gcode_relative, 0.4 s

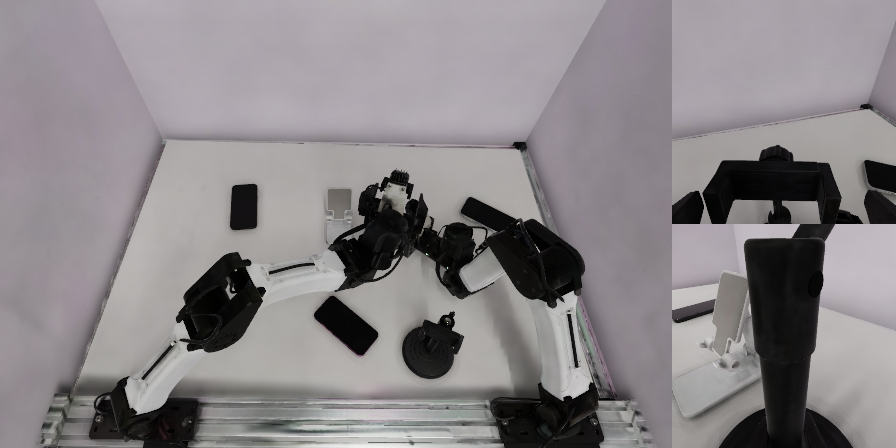R 454 -116 65, 67 73 -9, 74 -68 1, 17. L 430 -109 203, 94 -31 -12, -31 -95 2, 94. Camera -103 34 888, 55 -1 -84, 0 -100 1

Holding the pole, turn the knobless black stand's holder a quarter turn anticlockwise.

T1 G91 G1 X0.1 Y-0.2 Z0.5 A0.0 B0.0 C0.0 S0.0
T2 G91 G1 X-0.3 Y-0.1 Z0.0
